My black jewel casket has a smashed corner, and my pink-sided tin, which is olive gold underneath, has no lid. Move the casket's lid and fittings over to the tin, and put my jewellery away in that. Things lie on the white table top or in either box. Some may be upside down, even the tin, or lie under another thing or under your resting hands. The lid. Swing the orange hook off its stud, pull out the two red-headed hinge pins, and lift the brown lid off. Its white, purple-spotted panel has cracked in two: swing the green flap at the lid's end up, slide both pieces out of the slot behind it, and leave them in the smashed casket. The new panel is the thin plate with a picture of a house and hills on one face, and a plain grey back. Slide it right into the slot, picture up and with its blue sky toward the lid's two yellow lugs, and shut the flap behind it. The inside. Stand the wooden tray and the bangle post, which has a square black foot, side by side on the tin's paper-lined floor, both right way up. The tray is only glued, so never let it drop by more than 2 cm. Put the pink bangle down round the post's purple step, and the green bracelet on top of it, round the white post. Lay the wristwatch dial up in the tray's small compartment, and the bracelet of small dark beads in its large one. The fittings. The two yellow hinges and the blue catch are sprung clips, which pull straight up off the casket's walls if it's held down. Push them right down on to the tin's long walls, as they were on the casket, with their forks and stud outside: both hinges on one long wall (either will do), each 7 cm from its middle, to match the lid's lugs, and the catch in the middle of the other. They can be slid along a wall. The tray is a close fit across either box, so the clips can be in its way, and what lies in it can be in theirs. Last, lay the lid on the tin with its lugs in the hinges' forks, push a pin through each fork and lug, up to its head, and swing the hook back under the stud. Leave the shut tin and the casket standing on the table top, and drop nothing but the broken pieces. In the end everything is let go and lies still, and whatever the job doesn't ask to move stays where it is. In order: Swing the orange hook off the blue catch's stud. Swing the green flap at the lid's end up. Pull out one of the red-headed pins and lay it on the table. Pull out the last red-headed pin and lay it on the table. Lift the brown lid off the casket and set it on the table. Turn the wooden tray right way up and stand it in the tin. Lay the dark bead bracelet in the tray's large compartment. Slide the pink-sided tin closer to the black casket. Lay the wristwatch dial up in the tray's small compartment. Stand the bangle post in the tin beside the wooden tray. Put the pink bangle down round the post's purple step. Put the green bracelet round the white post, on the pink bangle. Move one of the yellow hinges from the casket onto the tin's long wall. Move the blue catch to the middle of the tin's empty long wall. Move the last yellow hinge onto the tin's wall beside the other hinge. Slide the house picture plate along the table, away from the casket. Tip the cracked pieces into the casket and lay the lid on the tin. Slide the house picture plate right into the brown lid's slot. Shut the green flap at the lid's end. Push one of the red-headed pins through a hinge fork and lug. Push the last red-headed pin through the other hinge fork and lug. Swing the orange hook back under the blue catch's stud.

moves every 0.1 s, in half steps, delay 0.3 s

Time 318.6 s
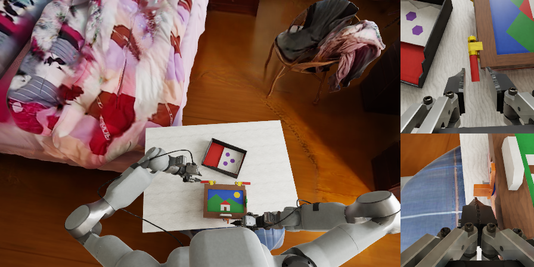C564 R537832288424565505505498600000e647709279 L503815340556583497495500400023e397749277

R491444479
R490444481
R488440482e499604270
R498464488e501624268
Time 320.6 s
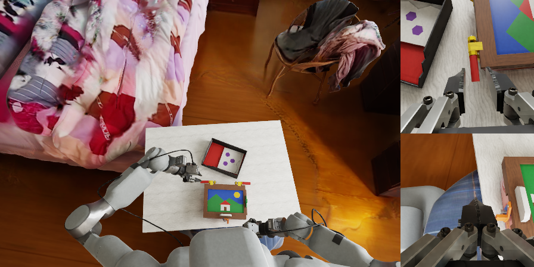C564 R535813279423564504504498600000e654721228 L503815340556583497495500400023e397749277

hold
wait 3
R517476506500500500540 L488464498499500494516
R535454512500500500540 L476428499498500486516
R542444519502502498532 L469408506503500480512
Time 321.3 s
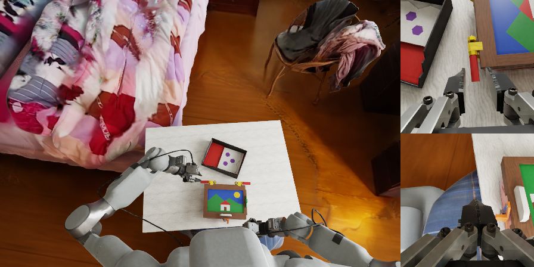C564 R535813279423564504504498600000e654721226 L503815340556583497495500400023e396749276

R542446519502502498512 L471410504503500480500
R525468511e492492471 L484448502501500490500
R509490505e501490496 L496482503
L502496500
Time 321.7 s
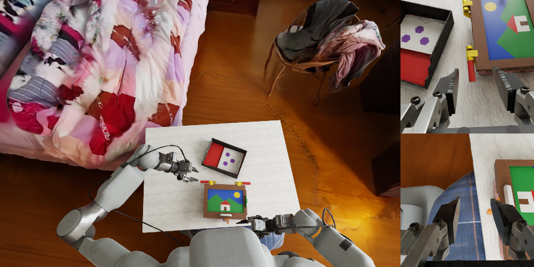C564 R541805281423564504504499600038e651723215 L498802340564576496495499400038e393745273

hold
hold
hold
hold
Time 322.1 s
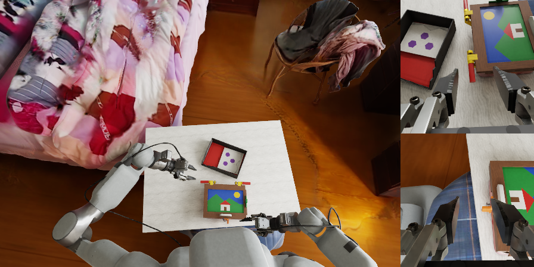C564 R544802282424564505505498600039e650722212 L497798340566575496495500400039e391744271

hold
hold
hold
hold
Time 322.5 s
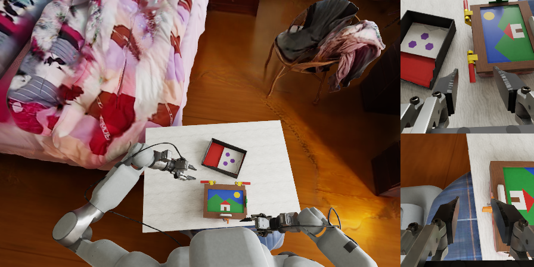C564 R544802282424564505505498600039e650722212 L497797340566575496495500400039e391744271

hold
hold
hold
hold
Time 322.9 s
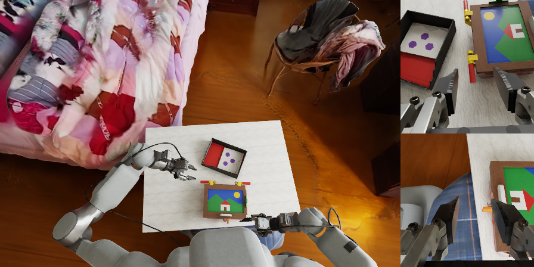C564 R543802282424564505504498600039e650722212 L497797340566575496495500400039e391744271

hold
hold
hold
hold
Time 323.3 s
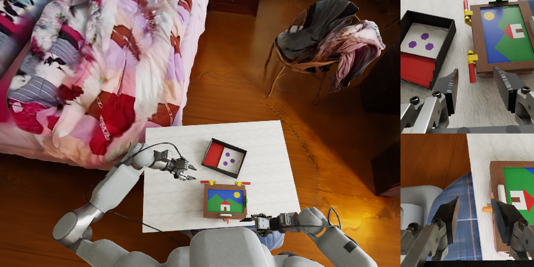C564 R544802282424564505504498600039e650722212 L497797340566575496495500400039e391744271

done
